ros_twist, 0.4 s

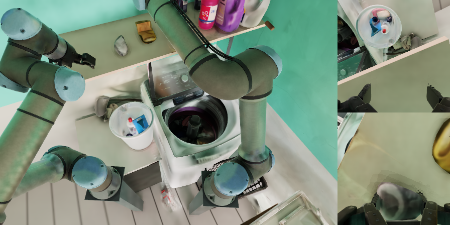R 666 -26 23, 10 -9 -99, 49 87 -3, 61. L 369 331 65, 47 0 -88, 1 100 0, 88. Camera -175 -47 603, 53 3 -85, 5 -100 -1

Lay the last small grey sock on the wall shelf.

right_twist: {linear: {x: -0.001, y: -0.001, z: -0.009}, angular: {x: 0.00, y: 0.00, z: 0.00}}
right_gripper: {position: 0.021}
left_twist: {linear: {x: 0.000, y: 0.000, z: 0.000}, angular: {x: 0.00, y: 0.00, z: 0.00}}
left_gripper: {position: 0.088}
